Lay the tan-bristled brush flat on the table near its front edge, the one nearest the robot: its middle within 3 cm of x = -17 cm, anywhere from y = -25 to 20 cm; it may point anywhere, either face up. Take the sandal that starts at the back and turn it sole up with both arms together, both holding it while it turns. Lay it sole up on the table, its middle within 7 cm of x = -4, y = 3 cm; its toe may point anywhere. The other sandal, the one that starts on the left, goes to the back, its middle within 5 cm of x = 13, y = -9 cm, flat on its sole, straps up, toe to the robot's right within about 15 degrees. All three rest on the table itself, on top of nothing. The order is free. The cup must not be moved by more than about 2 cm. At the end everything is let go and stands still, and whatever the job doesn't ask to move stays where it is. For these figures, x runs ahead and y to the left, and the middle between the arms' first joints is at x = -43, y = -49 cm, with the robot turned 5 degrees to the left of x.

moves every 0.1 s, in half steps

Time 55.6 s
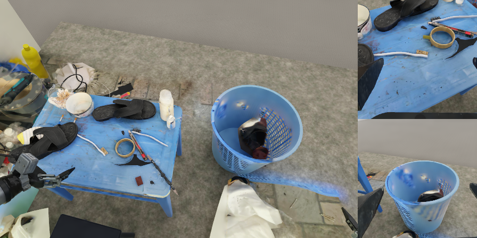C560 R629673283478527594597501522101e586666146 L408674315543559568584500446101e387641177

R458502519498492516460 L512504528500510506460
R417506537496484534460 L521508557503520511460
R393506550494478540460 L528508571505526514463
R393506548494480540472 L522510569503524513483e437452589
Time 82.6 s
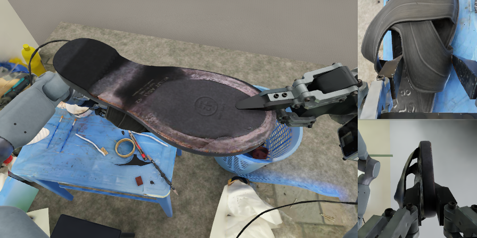C560 R515554285402493480508400496015e620639273 L438709382556581520485533407057e382622282

L499502498
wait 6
L498502500498502500515
L500502500498502500515
L500502502500500500514
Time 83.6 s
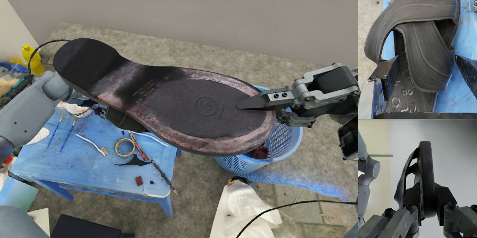C560 R515554285402493480508400496015e620639273 L438709382556581519485533407068e383622282

L500502498500500500505
L499504498
L498502500
hold
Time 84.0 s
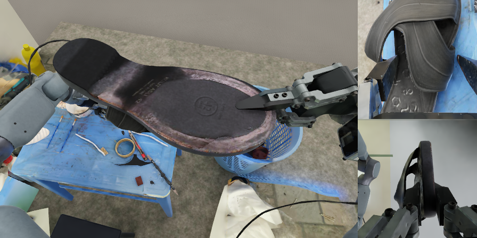C560 R515554285402493480508400496015e620639273 L437709382556581519485533407071e382622282

L487464495
L474426489
L458408486501500502460
L453418472501504504460
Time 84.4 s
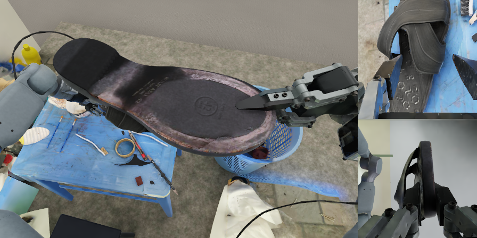C560 R515554285402493480508400496015e620639273 L431697378555582517483531407051e379619277

L440462444501512515469
L428496424501516523489
L429518410498518524500
L432520409498518524500
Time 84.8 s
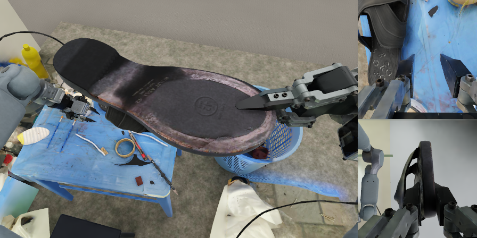C560 R515554285402493480508400496015e620639273 L416696363543590512469527409031e374618266

L437528414494518523500
L442536420492518523500
L465546450487512517500
L487552476485504511500
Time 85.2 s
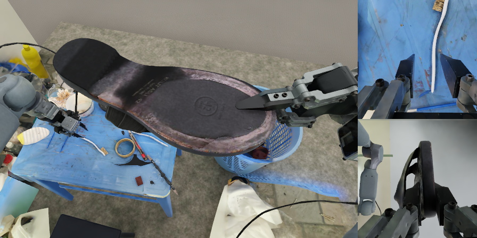C560 R515554285402493480508400496015e620639273 L406703351531595502457516411031e371618260

L498544491488502507500
L492536492490500506500e512486528
L493518496495500505500e508484516
L498504501
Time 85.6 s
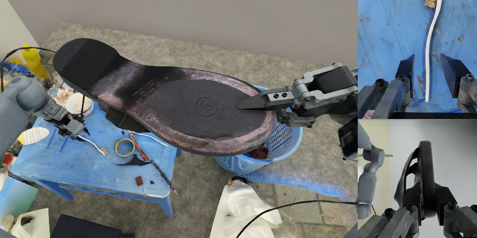C560 R515554285402493480508400496015e620639273 L406709350527596497455509411031e373617265

hold
hold
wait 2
L498514500498498500500
L498530500496498501500
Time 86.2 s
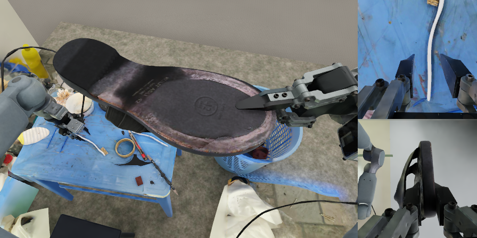C560 R515554285402493480508400496015e620639273 L405710350527596496456509411031e374616266

L499534498
L499530498496500501500
L499522498
L500516498
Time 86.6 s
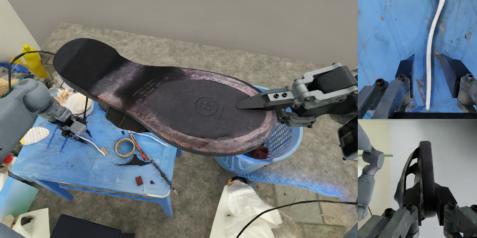C560 R515554285402493480508400496015e620639273 L405715350526596495456507410031e375617269

L500508498e506490510
L500504498e504490507
hold
hold
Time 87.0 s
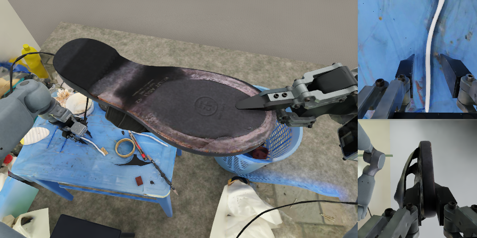C560 R515554285402493480508400496015e620639273 L405716350526596494456506410031e375616269

hold
L500500500498502501469
L500500500500500502469
L500500500500500500480
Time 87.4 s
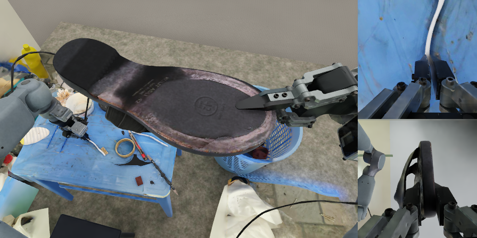C560 R515554285402493480508400496015e620639273 L405716350525597494456506410004e375615270

hold
hold
hold
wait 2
L500488500502500499497
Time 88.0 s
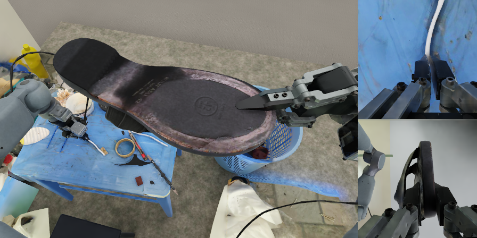C560 R515554285402493480508400496015e620639273 L405716350526596494456506411004e375615269

L500476500504500499497
L501480502
L503478503506500500497
L501474502509500498497
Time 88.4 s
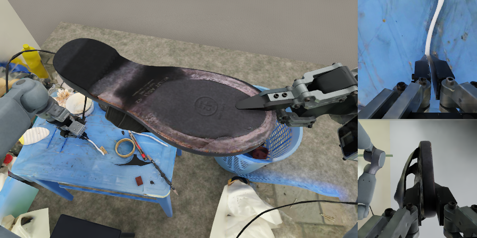C560 R515554285402493480508400496015e620639273 L405712350526596497456509411004e374615267

L501478502507500498497
L501490502
L500496502e501490502
Le501490502
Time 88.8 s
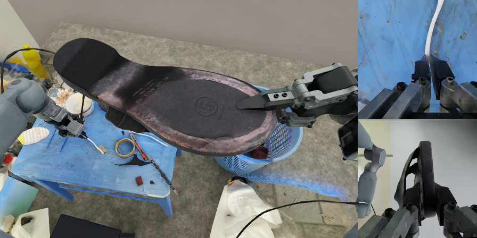C560 R515554285402493480508400496015e620639273 L405710350527596499456511411004e373615265

hold
hold
hold
hold
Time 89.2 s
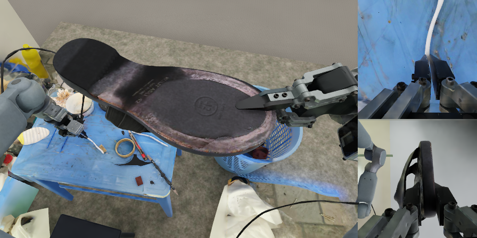C560 R515554285402493480508400496015e620640273 L405710350527596499456511411004e373615264

hold
R476542515500506498490 L480486483511496499497
R452582529500512498490 L459470465520492495497
R438610532499512496490 L443476449516484494497
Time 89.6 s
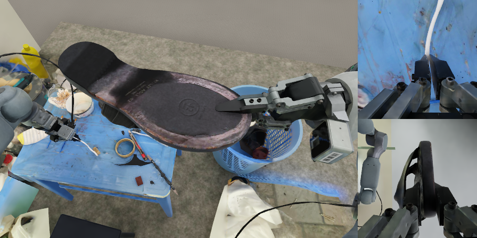C560 R509563290401493486507400495015e619645271 L398707345528596507461518410004e369618252

R437608528500512498490 L443486449512480495497
R438606526500512498490e471582485 L437494445507476496497
R437606523500512498490e462586488 L433496444507474496497
R438600524500512500490 L433496446507476496497
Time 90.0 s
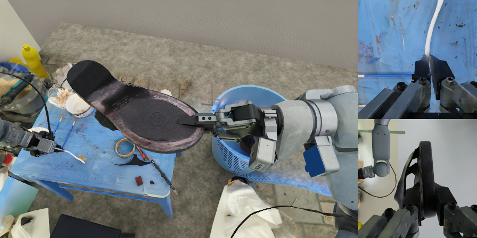C560 R497584297400495497505400493015e615661267 L385707334529594517477524406004e366628231

R440600524500512500490 L433496446507476496497
R438604524500510498490 L434502449505476497497
R437602521500510498490 L436506449503476497497
R437602523500510500490e444580470 L461526468496486499497e501484478
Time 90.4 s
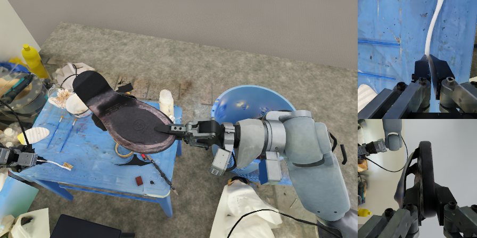C560 R485605305400496508503400491015e608674261 L372708324528593524493527404004e368634218

R437602523500510500490e438580466 L481544485487494501497e492462515
R437600523498512500490 L496538493487500501497
R437598523498512500490 L497526497494498500497
R437598521500510500490 L497518497
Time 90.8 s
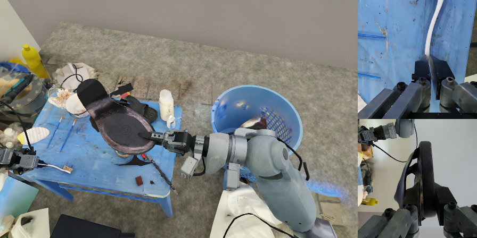C560 R473625312402497518501401489015e597688254 L371714322527594520494522403004e367629220

R437600523500510500490 L500512498
R445590523498510500490 L499508498e498484508
R453576517498508501490 L500504498e498482508
R465552510498506501490e496508484
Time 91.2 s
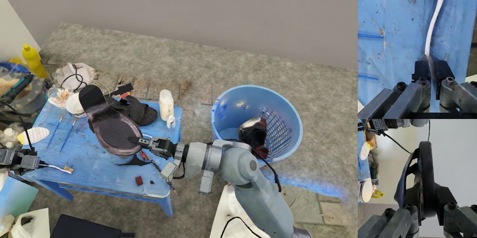C560 R463642317403498525500401489015e589696246 L371715322527594519494522402004e367627221

R472540505498504500490e509496496
R487520503
R494504499
R499496498
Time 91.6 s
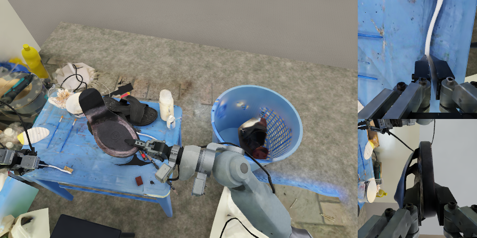C560 R461646318404498527499401489015e590696246 L371715322527595519494521402004e367627221

hold
R499496498
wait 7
L500500500498500500519
L500500500498500500519
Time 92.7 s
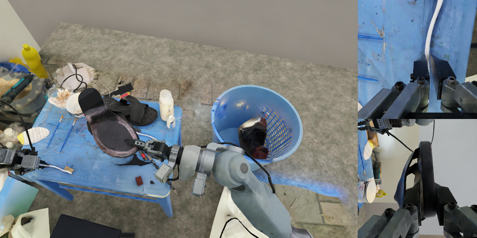C560 R461646318404498527499401489015e590695246 L371715322527595519494521402012e367627221

L498500500500500500515
hold
hold
hold
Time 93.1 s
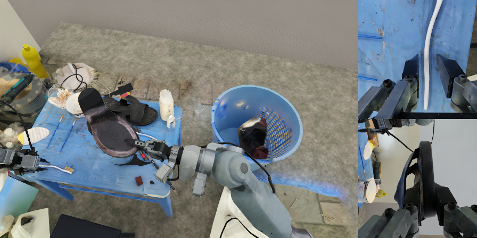C560 R461646318404498527499401489015e589696246 L371715322527594519494521402021e367628220

hold
R470534505501498496490 L493464496511500499500
R440568510504498491490 L486428490522500495500
R423592512503496488490 L482414489529500493500
R425592512501496488490e482492531 L488418491531500491500
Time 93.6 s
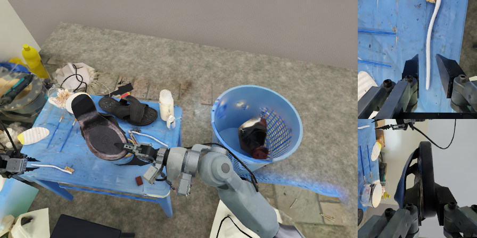C560 R449657319403503525494401486015e584697249 L368703320530590532495535406021e369631209

R425594512501498488490e487486538 L488424491533500492500e522504429
R426594515503498486490 L484428490531500493500e521496433
R425594512503498486490 L485440486524500496500
R425590512503498488490 L488450491522498495500
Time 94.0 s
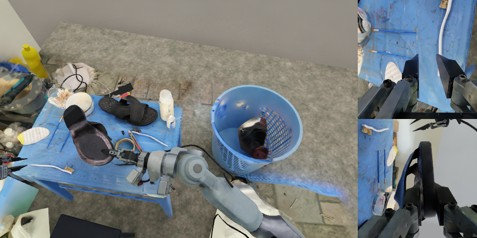C560 R434675321403510524486403482015e578696255 L365690318534580549497553415021e373632198

R433590514500498490490e472486538 L493462494517498496500
R441590514500498490490e479482542 L495470497513500497500
R459586517502500490490 L500482500507500498500e502490490
R470578513 L500494502e499484496
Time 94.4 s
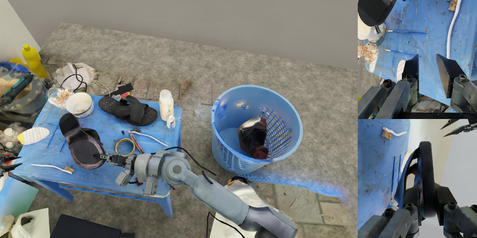C560 R423690323404514523481404480015e573694260 L364685317535576555499559419021e375633194

R483568510
R490564508e501490515
R495546505e510486519
R501534504
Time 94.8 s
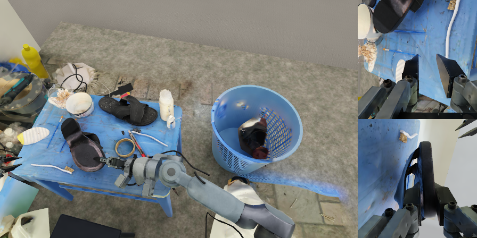C560 R421699324404515523481404481015e572693262 L364685317535576555499559419021e375632194

R505522505
R505518503
R503512503e508492510
R503510503e508492510
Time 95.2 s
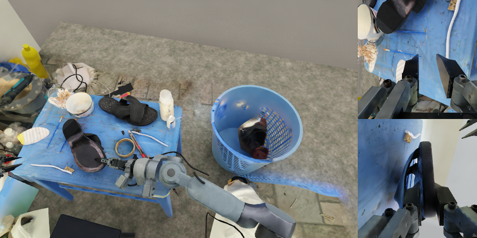C560 R421701324404515523481404481015e573692263 L364685317535576555499559419021e375632194

R503506503
R505506505
R505506505
R503504505
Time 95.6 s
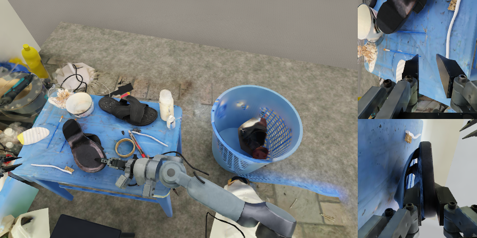C560 R421702324404515523481404481015e573692264 L364685317535576555499559419021e375632194

R503504503
R503504503
R503504503
R501502502
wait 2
R501502502500500500526
R501502502500500500526
R500502500500500500522
R497500495500498500507
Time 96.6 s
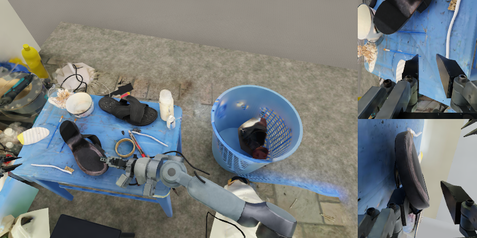C560 R421702325404515523480404481039e573692264 L364685317535576555499559419021e375632194

R497500495
R497500495
R499500498
hold
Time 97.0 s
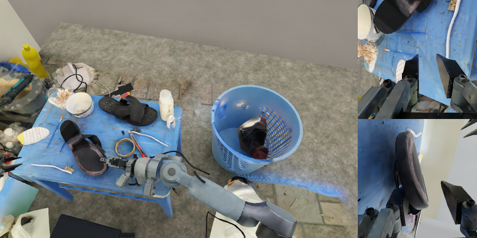C560 R421702325404515523480404481040e574691263 L364685317535576555499559419021e375632194

R527494490
R555490485
R572486483
R568482482
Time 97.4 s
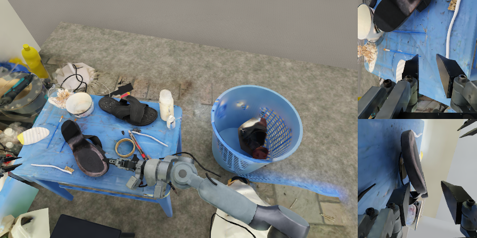C560 R432700323404515523480404481040e583690261 L364685317535576555499559419021e375632194

R571456480
R575432479
R564420483
R551424484
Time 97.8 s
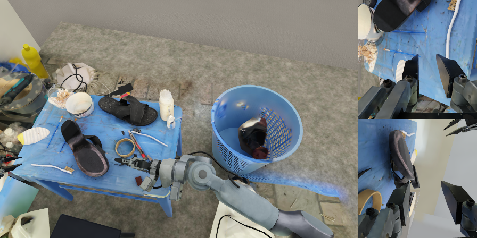C560 R445689319404516523480404482040e595687257 L364685317535576555499559419021e375632194

R536442488
R529458493
R516478496
R506492500
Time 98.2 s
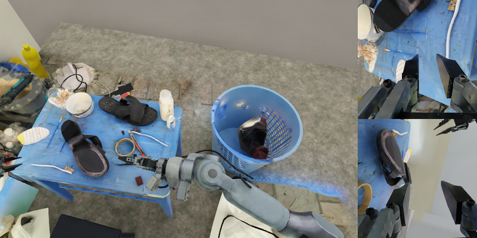C560 R450682318404515523481404481040e600685256 L364685317535576555499559419021e375632194

hold
hold
hold
hold
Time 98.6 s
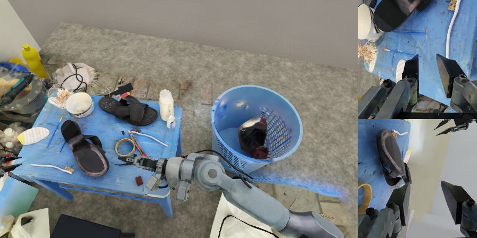C560 R450682318404515523480404481040e600685256 L364685317535576555499559419021e375632194

hold
hold
hold
hold
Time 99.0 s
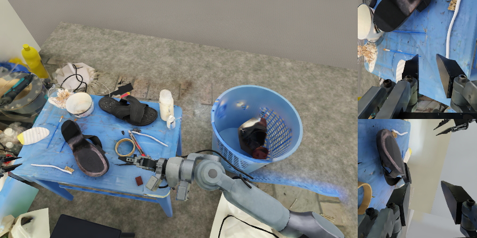C560 R450682318404515523480404481040e600685256 L364685317535576555499559419021e375632194

hold
hold
hold
hold
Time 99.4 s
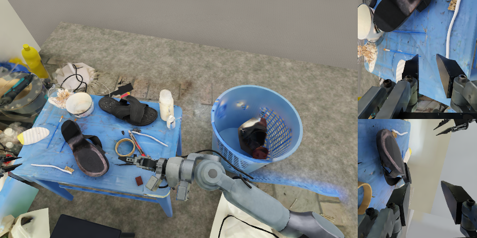C560 R450682318404515523480404481040e600685256 L364685317535576555499559419021e375632194

done
